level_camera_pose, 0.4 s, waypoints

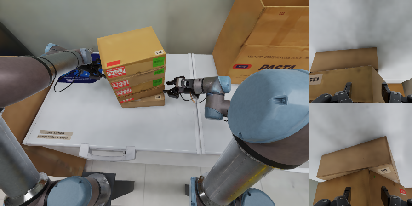R 53 644 460, -80 50 33, -38 0 -92, 55. L -293 642 568, 86 49 -10, 11 0 99, 56. Camera 769, -2 87 49, 100 2 0
R513661365420550533462500408055 L427660392586549490511500599056

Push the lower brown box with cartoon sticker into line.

R508665367419550530465500406056 L432665390586550489512500599056
